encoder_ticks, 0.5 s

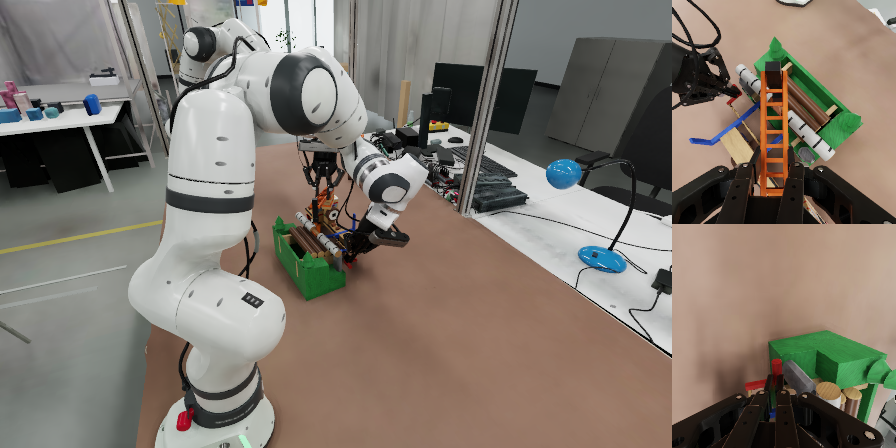R joints 43 19 -14 -122 31 119 95, 378 -206 95, -44 20 -88, -90 -12 42, 7. L joints -32 18 -21 -110 -24 132 88, 358 -22 218, -23 -38 -89, -84 54 -1, 31. Camera 53 -936 716, 30 79 -53, 93 -36 0
2540,2263,1893,665,2401,3401,3134,7,1688,2251,1812,802,1776,3553,3045,31

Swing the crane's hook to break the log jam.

2540,2263,1893,665,2401,3400,3134,7,1743,2245,1789,801,1686,3512,3153,0
